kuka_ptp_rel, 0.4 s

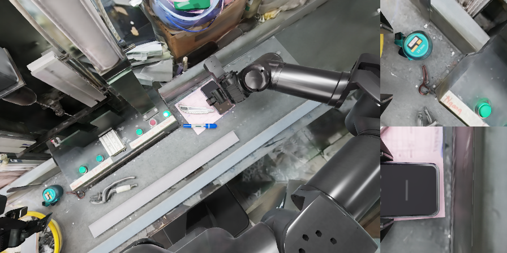R joints -80 -82 107 -108 -115 44 -32, 370 -399 11, 24 1 -97, 4 -100 0, 75. L joints 22 91 18 -130 72 71 -17, 340 352 118, 18 -19 -97, -72 -69 0, 78. Camera 199 -150 759, 16 -11 -98, -55 -83 0

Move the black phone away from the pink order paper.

R: PTP_REL {A1 -0.66, A2 -0.94, A3 -0.60, A4 -0.82, A5 -0.48, A6 1.13, A7 -0.44}
R: GRIP(53.6)
L: GRIP(79.0)
